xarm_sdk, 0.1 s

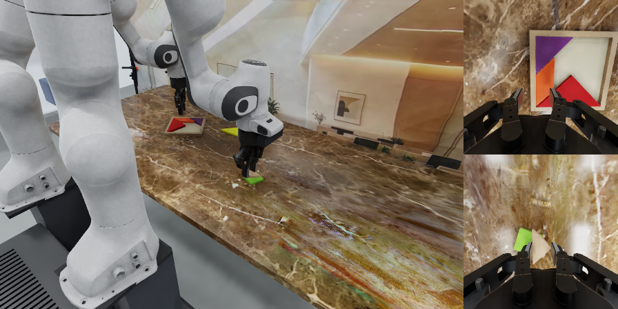R 393 -300 58, 0 1 -100, -100 4 0, 30. L 588 208 55, 0 0 -100, -81 -59 0, 44. Camera -206 -698 578, 66 52 -54, 62 -79 0
right.set_servo_cartesian([392.9, -299.5, 58.1, 179.9, 0.3, -92.1])
right.set_gripper_position(303)
left.set_servo_cartesian([587.6, 208.2, 55.0, 179.9, 0.0, -54.1])
left.set_gripper_position(435)

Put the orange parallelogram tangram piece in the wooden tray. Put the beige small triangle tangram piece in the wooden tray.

right.set_servo_cartesian([401.6, -279.6, 63.0, 179.8, 0.3, -91.7])
right.set_gripper_position(0)
left.set_servo_cartesian([591.9, 218.2, 61.5, 179.8, 0.4, -54.2])
left.set_gripper_position(704)
